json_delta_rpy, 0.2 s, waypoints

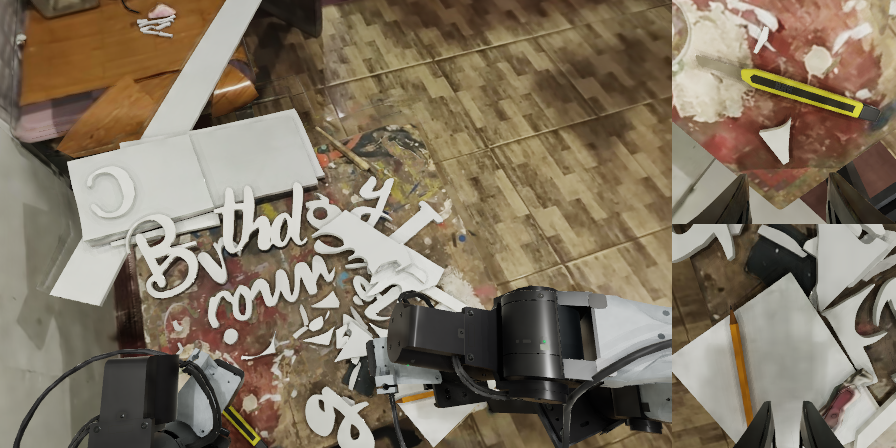R 140 -47 120, 7 16 -98, 97 -23 3, 15. L 166 262 114, 13 -3 -99, -69 -72 -7, 39. Camera 131 88 695, 39 -15 -91, -35 -94 0

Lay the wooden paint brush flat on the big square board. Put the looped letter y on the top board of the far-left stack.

{"right": {"position": {"x": 80.7, "y": -9.7, "z": -1.5}, "rotation": {"roll": 1.4, "pitch": -1.5, "yaw": -9.6}, "grip": 0.14}, "left": {"position": {"x": -25.6, "y": -50.2, "z": 7.0}, "rotation": {"roll": -7.7, "pitch": -5.0, "yaw": 16.4}, "grip": 0.39}}
